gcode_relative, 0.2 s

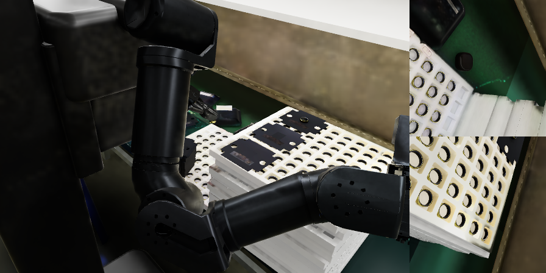R 257 -532 262, 71 41 -57, 49 -87 -2, 107. L 356 55 141, 50 -64 -58, -79 -62 0, 7. Camera -327 -683 707, 56 63 -54, 75 -66 0

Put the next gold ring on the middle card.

T2 G91 G1 X-15.2 Y-35.9 Z26.6 A-0.1 B-0.2 C-3.6 S13.0
